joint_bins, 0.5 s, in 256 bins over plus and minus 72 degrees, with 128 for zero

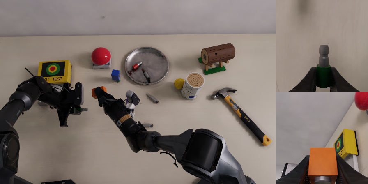R joints 54 123 -62 30 -56 59, 338 133 164, 79 60 -6, 10 -24 -97, 28. L joints 1 102 -57 -26 54 106, 303 235 81, 2 -35 -94, -100 -3 -1, 16. Camera 1 1 876, 43 0 -90, -2 -100 0

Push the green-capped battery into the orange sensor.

128 128 128 128 128 128 43 135 127 122 118 135 131 3
